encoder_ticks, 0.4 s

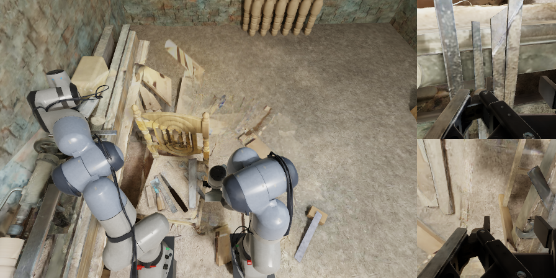R joints -96 -7 115 -166 -54 182 75, 328 -79 134, 22 0 -98, 2 100 0, 58. L joints 36 28 -6 -76 11 94 -60, 545 605 389, -21 3 -98, -98 3 21, 60. Camera -175 -18 1357, 56 -2 -83, -4 -100 0
953,1972,3352,162,1429,4121,2900,58,2452,2369,1976,1189,2169,3119,1370,60

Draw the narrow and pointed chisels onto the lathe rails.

953,1972,3352,162,1429,4121,2900,58,2456,2370,1973,1191,2154,3112,1370,60
